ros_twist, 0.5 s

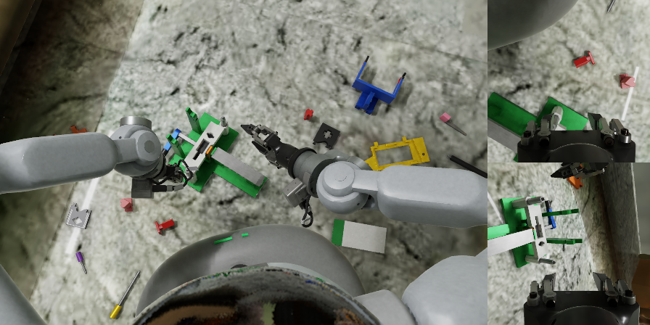R 412 -80 290, 64 45 -62, 51 35 78, 57. L 366 136 195, 0 -5 -100, 22 97 -5, 52. Camera 115 -5 1261, 24 -5 -97, -20 -98 0

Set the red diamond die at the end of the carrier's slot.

right_twist: {linear: {x: 0.000, y: 0.000, z: 0.000}, angular: {x: 0.00, y: 0.00, z: 0.00}}
right_gripper: {position: 0.057}
left_twist: {linear: {x: -0.086, y: 0.059, z: -0.101}, angular: {x: 0.03, y: 0.07, z: 0.33}}
left_gripper: {position: 0.067}
